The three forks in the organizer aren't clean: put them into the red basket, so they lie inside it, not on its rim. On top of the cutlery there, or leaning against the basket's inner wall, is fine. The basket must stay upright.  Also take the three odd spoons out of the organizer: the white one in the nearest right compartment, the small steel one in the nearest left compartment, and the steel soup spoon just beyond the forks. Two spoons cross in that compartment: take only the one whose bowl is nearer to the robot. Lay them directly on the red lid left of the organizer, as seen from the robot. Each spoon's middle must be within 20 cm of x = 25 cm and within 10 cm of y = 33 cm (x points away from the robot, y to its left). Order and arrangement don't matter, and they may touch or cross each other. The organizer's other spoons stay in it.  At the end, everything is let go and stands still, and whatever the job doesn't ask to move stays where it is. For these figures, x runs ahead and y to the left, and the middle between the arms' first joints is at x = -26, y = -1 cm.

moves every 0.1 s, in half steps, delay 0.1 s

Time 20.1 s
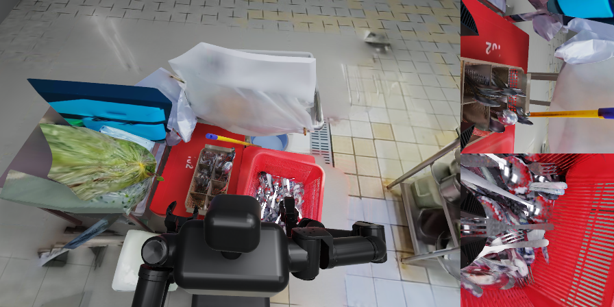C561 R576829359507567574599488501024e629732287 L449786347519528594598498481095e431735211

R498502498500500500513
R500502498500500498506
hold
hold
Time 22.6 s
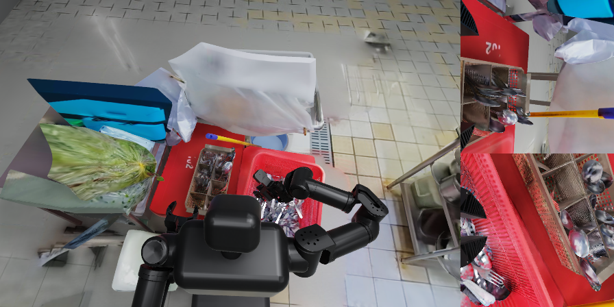C561 R529797364465589528554495584021e618723316 L449786347519528594598498481095e431735211

R400488535492442476500
R404492535490442475500
R406494533490444473500
R408498528492444472500
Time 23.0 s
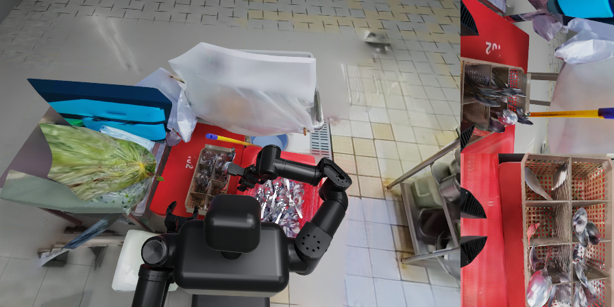C561 R510796370472596509518496598021e595720339 L449786347519528594598498481095e431735211

R414506526494444470500e352402558
R423522523502448470500
R429532521508452469500
R450530507504466478500
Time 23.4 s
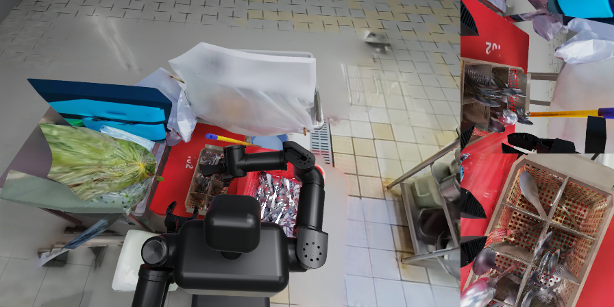C561 R489800374493600498473500596021e564706350 L449786347519528594598498481095e431735211

R466520506505478486500e438518498
R489510511503492492500e478522500
R491506493
hold
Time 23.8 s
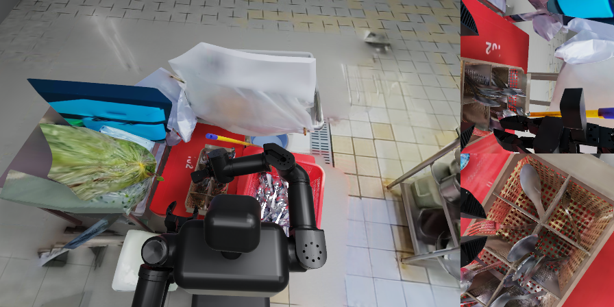C561 R485803375500600501464499593021e553707351 L449786347519528594598498481095e431735211

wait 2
R500506498
R500514498
R500536500
R500552500
